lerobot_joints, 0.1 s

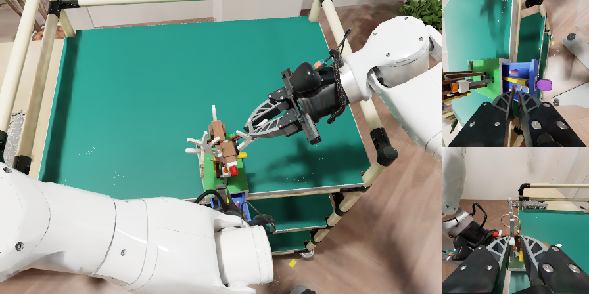R joints -14 -54 17 -51 46 2 84, 511 -79 240, -12 86 -50, 99 13 -2, 19. L joints -8 -84 40 -102 -99 46 40, 429 -24 52, 55 0 -84, -83 -8 -55, 6. Camera 179 6 746, 51 -5 -86, -9 -100 1
{"right_j1.pos": -14.5, "right_j2.pos": -54.1, "right_j3.pos": 17.1, "right_j4.pos": -50.9, "right_j5.pos": 46.0, "right_j6.pos": 2.5, "right_j7.pos": 84.1, "right_grip.pos": 22, "left_j1.pos": -8.0, "left_j2.pos": -84.0, "left_j3.pos": 40.2, "left_j4.pos": -101.5, "left_j5.pos": -99.4, "left_j6.pos": 45.9, "left_j7.pos": 40.4, "left_grip.pos": 7}

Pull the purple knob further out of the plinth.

{"right_j1.pos": -14.5, "right_j2.pos": -54.1, "right_j3.pos": 17.1, "right_j4.pos": -50.9, "right_j5.pos": 46.0, "right_j6.pos": 2.5, "right_j7.pos": 84.1, "right_grip.pos": 21, "left_j1.pos": -7.9, "left_j2.pos": -84.0, "left_j3.pos": 40.1, "left_j4.pos": -101.6, "left_j5.pos": -99.7, "left_j6.pos": 45.7, "left_j7.pos": 40.7, "left_grip.pos": 7}
